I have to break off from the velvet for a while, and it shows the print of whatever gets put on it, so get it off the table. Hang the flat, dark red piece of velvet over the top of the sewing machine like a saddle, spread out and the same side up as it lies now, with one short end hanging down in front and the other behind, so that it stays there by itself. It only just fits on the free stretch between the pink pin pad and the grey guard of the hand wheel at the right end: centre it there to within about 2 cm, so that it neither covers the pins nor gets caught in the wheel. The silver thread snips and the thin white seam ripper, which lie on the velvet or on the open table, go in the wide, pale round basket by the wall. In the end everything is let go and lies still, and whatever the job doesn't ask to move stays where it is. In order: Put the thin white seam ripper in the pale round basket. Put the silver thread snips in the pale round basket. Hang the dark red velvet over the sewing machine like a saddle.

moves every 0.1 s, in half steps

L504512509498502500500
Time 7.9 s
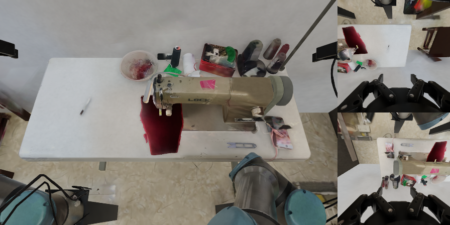C564 R611614345497589545400498499087 L393610345499588548400498501087

L518550533492506502500
L539606567483510504500
L556676595471516507500
L572746612461522507500
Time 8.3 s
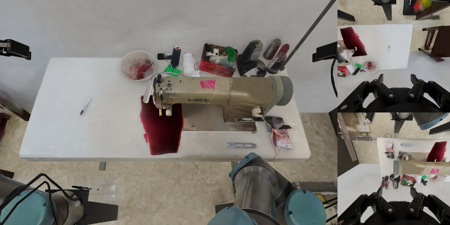C564 R611614345497589545400498499087 L397621352499591542400497505087

L559712589466518506500
L562756580461522507500
L543692551472516505500
L545738541466520504500
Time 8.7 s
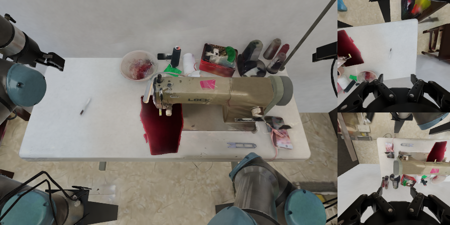C564 R611614345497589545400498499087 L404649363499596528401495514087

L542776521460522504500
L533728510468518504500
L528750489464520503500
L522742470464520503500
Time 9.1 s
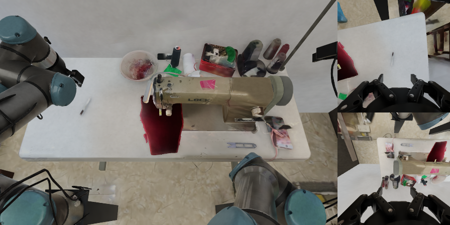C564 R611614345497589545400498499087 L409678365500599514403497522087

L517730459465518500500
L510688458471516501500
L506628466482510500500
L503576477488506501500
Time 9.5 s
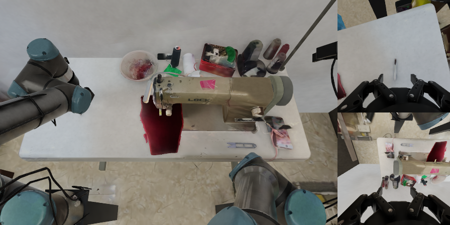C564 R611614345497589545400498499087 L410702360500600502404499529087

L501540487494504499500
L501520494
L501510496
L500506498
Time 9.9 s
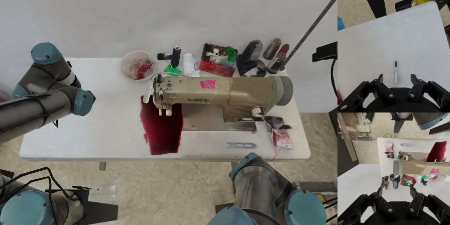C564 R611614345497589545400498499087 L411705359500600500405500530087

hold
hold
hold
hold
hold
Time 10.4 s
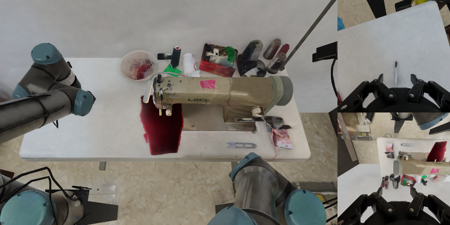C564 R611614345497589545400498499087 L410706359500600500405500531087

L500500500500500500460
L500502500500500500460
L502504500500500500460
L502506500
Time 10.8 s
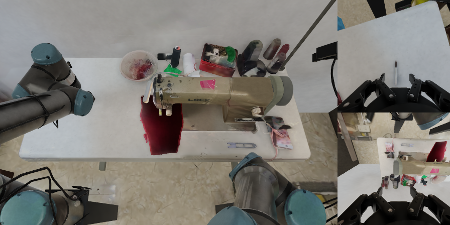C564 R611614345497589545400498499087 L410706359500600500405500531072

L502508500500500500460
L502508500500500500465
L502508500500500500480
L502508500500500500482
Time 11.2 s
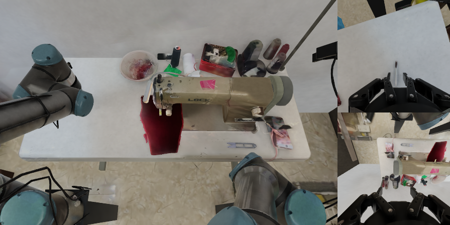C564 R611614345497589545400498499087 L410707359500600500405500531039

L502506500500500500486
L502508500500500500495
L502508500
L502508500
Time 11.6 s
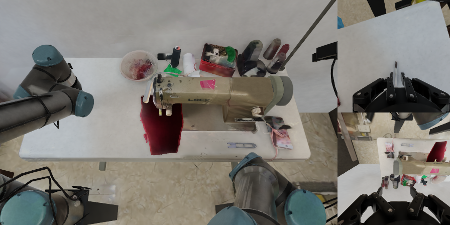C564 R611614345497589545400498499087 L410707359500600500405500530029

L502508500
L502508500
L502508500
L502508500
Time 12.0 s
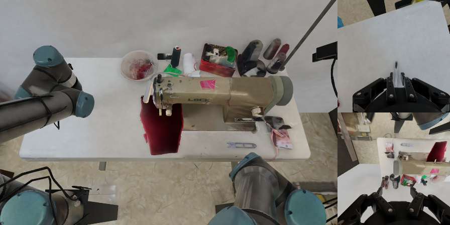C564 R611614345497589545400498499087 L410708359500600500405500530029

L500510500
L500510500
L500510500
L500508500
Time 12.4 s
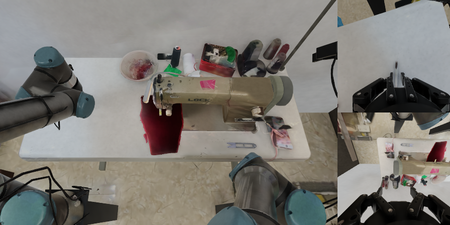C564 R611614345497589545400498499087 L410709359500600500405500530029

L502508500
L502508500
L502508500
L502510500
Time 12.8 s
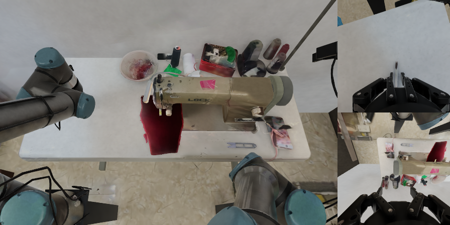C564 R611614345497589545400498499087 L410710359500600500405500530029

L500510500
L500510500
L500508500
L500508500
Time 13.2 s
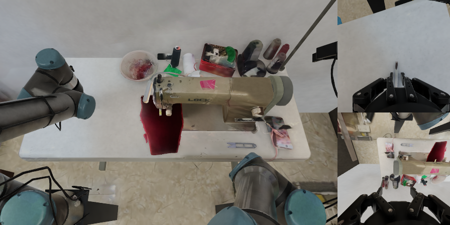C564 R611614345497589545400498499087 L410711359500600500405500530029

L502508500
L502508500
L502510500
L502510500
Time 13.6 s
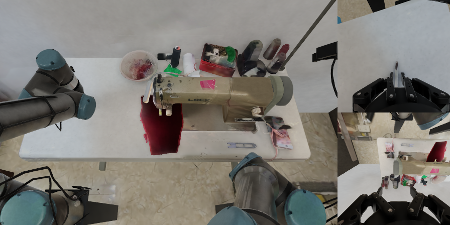C564 R611614345497589545400498499087 L410712359500600500405500530029

L500510500
L500508500
L500508500
L500508500
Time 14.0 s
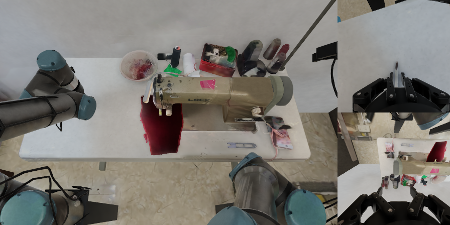C564 R611614345497589545400498499087 L410713359500600500405500530029

L500500500
hold
L500498498
L500496500
L500494500
L500492500
L500492502
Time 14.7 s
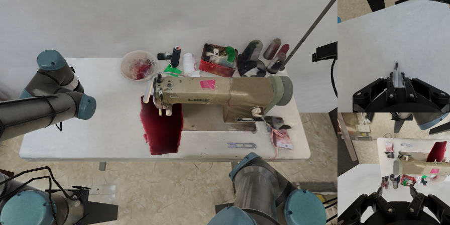C564 R611614345497589545400498499087 L410713359500600499405500530029

L500494502
L500494502
L500496502
hold
hold
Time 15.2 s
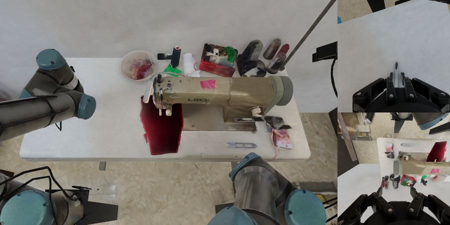C564 R611614345497589545400498499087 L410712359500600499405500531029

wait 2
L500502500
L500504500
L500504500500500500470
L500504500500500500470
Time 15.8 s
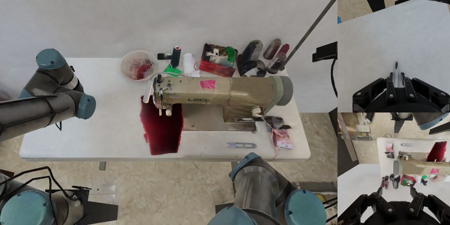C564 R611614345497589545400498499087 L411712359500600500405500531029

L500504500500500500470
L500504498
L500504498500500500478
L500504498500500500492
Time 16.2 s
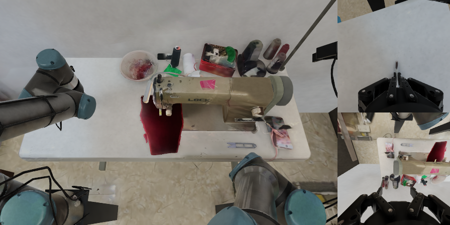C564 R611614345497589545400498499087 L411712360500600500405500531008

L500504498500500500492
L500500500500500500492
hold
L500490498
L499488496
L499488496
L500490498
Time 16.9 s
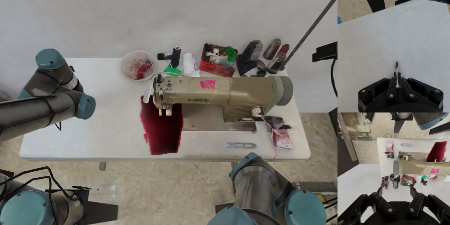C564 R611614345497589545400498499087 L410711359500600500405500531008

L500492500
L500494500
L500496502
hold
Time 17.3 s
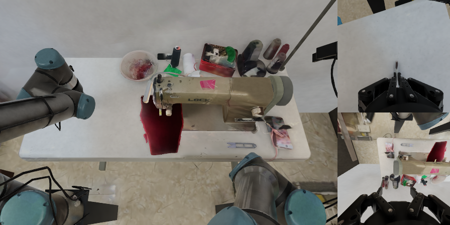C564 R611614345497589545400498499087 L410711359500600500405500531008

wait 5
L500494498
L500486498
L502458500
L502432501
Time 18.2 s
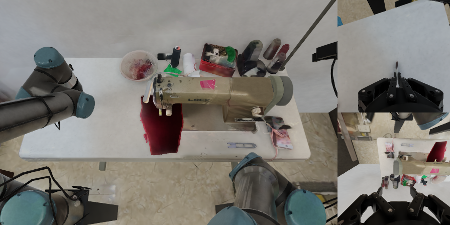C564 R611614345497589545400498499087 L410709359500600500405500531008

L515406513
L528388522
L543386535
L554390543
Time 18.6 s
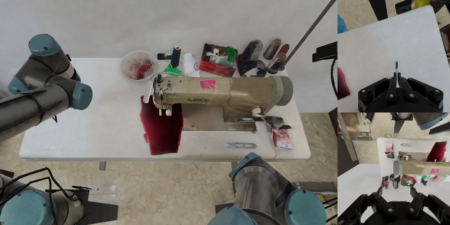C564 R611614345497589545400498499087 L413697362500600500405500530008

L546418536
L533446525
L520470514
L510484506
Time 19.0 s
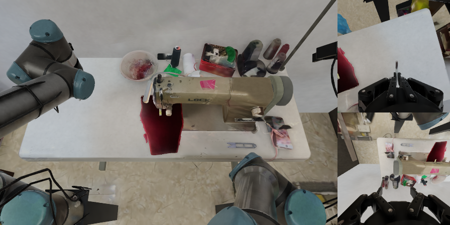C564 R611614345497589545400498499087 L417689365500600500405500531007

L507492502
L504496501
hold
hold
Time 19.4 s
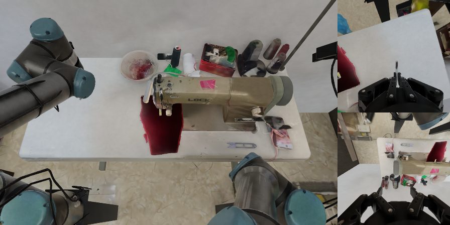C564 R611614345497589545400498499087 L418688366500600500405500531007

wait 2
L503500503498502500492
L516500517498512499492
L537498534497526497492
L563498557495542495492
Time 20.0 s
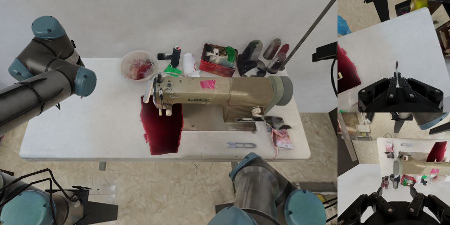C564 R611614345497589545400498499087 L420688368501600500406501535007

L589498577494560491492
L611500594493574489492
L631506608493586487492
L647510615492594485492
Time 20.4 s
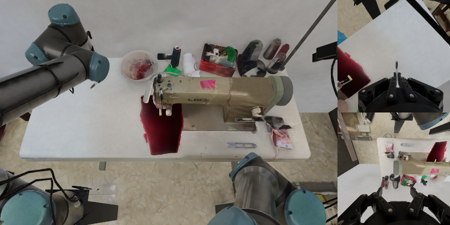C564 R611614345497589545400498499087 L433687378504600496420506560007

L657518614494598483492
L661524611493600481492
L656528602495596481492
L648532592495590481492
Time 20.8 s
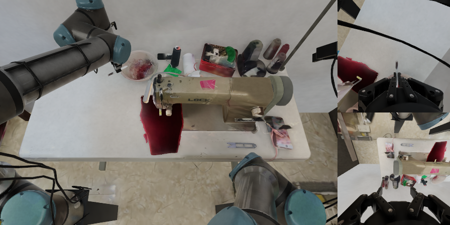C564 R611614345497589545400498499087 L452689392509599491451512586007

L632532579498580482492
L610530562498566484492
L583526544499550488492
L554520528498532492492
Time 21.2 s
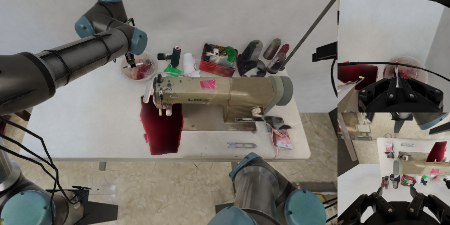C564 R611614345497589545400498499087 L465692400513598487479515597007

L530514515499520496492
L516510508500510498492
L507506502
L502506501
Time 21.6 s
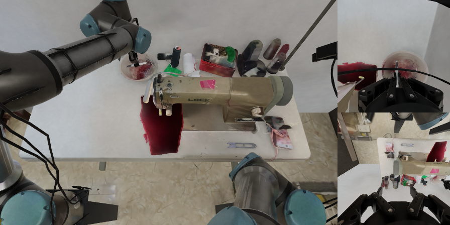C564 R611614345497589545400498499087 L468693401513598486485516598007

L500506500
L500504500
hold
hold
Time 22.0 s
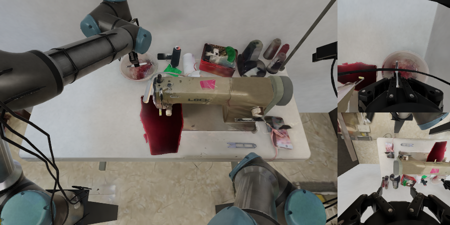C564 R611614345497589545400498499087 L468693401513598486485516598007

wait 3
L500510500
L500518500
L502526500
L502530500
L502530500
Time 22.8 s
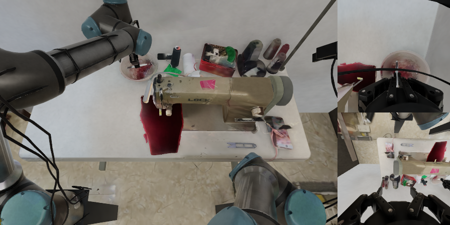C564 R611614345497589545400498499087 L468696401513598486485516598007

L502528500
L502526500
L501524498
L501522498
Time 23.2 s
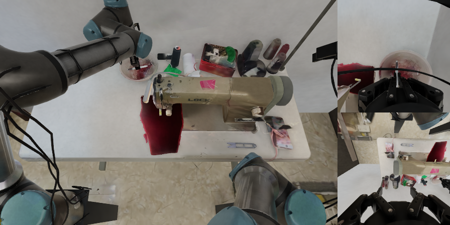C564 R611614345497589545400498499087 L469699401513598486485516598007

L501520498
L502518500
L502516500
L502516500
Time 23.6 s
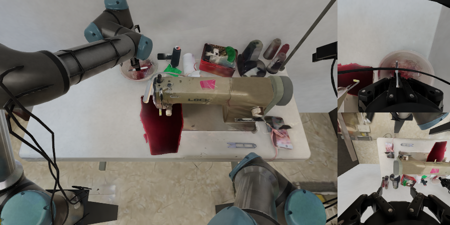C564 R611614345497589545400498499087 L469701401513598486485516598007

L501514498
L501512498
L501512498
L500510498
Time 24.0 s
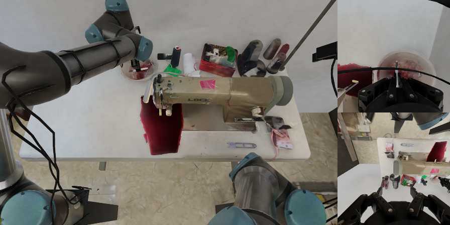C564 R611614345497589545400498499087 L469703401513598486485516598007

L500510500
L500510500
L500510500
L500510500
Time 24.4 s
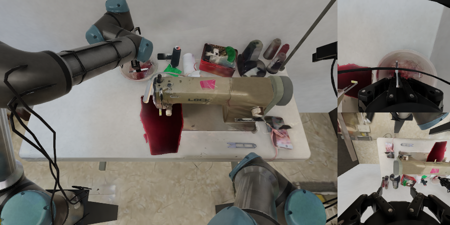C564 R611614345497589545400498499087 L469704401513598486485516598007

L500508498
L500508498
L500508498
L500510498
